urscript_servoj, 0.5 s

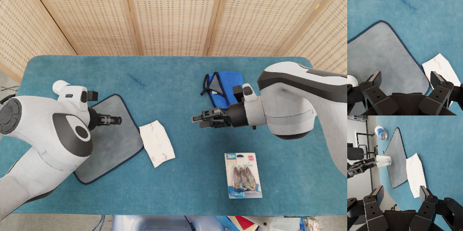R joints -13 17 6 -129 65 112 -99, 498 -116 163, -2 87 -50, 2 -50 -87, 62. L joints -32 4 25 -146 -49 163 -1, 509 206 143, 31 -23 -92, -11 -97 20, 85. Camera 286 -21 773, 36 -1 -93, 0 -100 1
servoj([-0.2193, 0.2997, 0.1084, -2.2582, 1.1408, 1.9465, -1.7286]) # right
rq_move(69) # right
servoj([-0.5499, 0.0619, 0.4353, -2.5509, -0.8632, 2.8515, -0.0200]) # left
rq_move(1) # left

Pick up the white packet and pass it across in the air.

servoj([-0.2233, 0.3030, 0.1125, -2.2585, 1.1347, 1.9515, -1.7241]) # right
servoj([-0.7135, 0.2077, 0.4847, -2.4127, -0.3918, 2.7533, -0.8370]) # left
